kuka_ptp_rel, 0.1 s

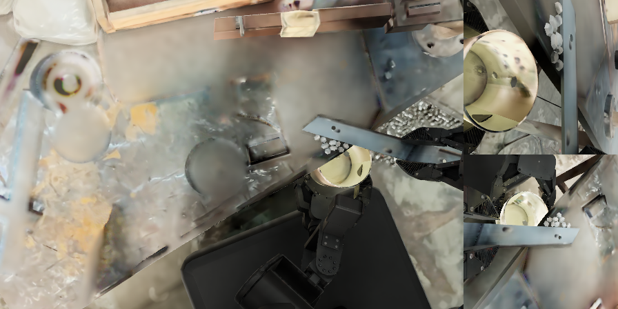R joints 52 -34 -2 -131 7 25 35, 194 -197 15, 35 49 -80, 82 -58 0, 36. L joints 2 13 -71 -61 13 -17 28, 224 -107 -101, 70 -53 -47, -61 -80 -1, 94. Camera 208 134 861, 9 -6 -99, -34 -94 2

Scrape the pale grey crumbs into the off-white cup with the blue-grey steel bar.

R: PTP_REL {A1 0.83, A2 0.29, A3 0.44, A4 -0.81, A5 0.64, A6 0.61, A7 -0.53}
R: GRIP(0.0)
L: PTP_REL {A1 0.27, A2 1.23, A3 0.01, A4 -0.92, A5 0.09, A6 -0.30, A7 -0.12}
L: GRIP(52.1)
